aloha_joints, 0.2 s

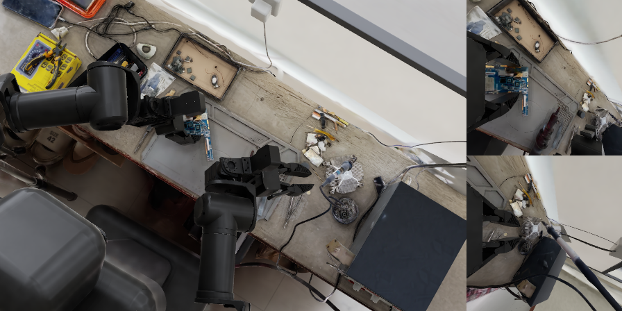R joints -2 -9 26 -89 -35 11 -83, 414 -295 72, 42 -77 -47, -78 -58 25, 25. L joints -32 29 -57 -102 41 67 4, 407 20 37, 27 -37 -89, -80 -60 1, 68. Camera 219 -201 1363, 12 7 -99, 50 -87 0
[-0.566, 0.501, -0.988, -1.775, 0.723, 1.163, 0.065, 0.72, -0.031, -0.154, 0.460, -1.554, -0.603, 0.198, -1.446, 0.27]

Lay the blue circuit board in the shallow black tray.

[-0.518, 0.432, -0.841, -1.712, 0.778, 1.209, 0.200, 0.65, -0.037, -0.141, 0.482, -1.570, -0.605, 0.219, -1.443, 0.28]
